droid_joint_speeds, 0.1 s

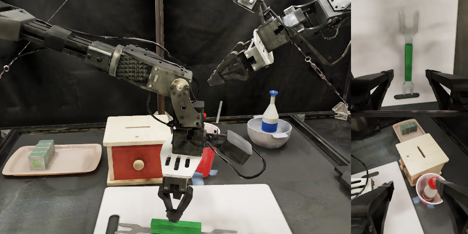R joints -2 -26 38 -38 28 48, 72 -85 258, 32 78 -54, 92 -38 -1, 62. L joints -10 27 -7 1 71 2, -75 13 70, 0 0 -100, -98 22 0, 57. Camera -585 74 441, 92 -11 -37, -12 -99 0

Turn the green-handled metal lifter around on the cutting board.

[-0.01, -0.02, 0.03, -0.04, -0.04, 0.01, 0.00, 0.00, 0.01, -0.01, -0.02, -0.01, 0.03, 0.10]
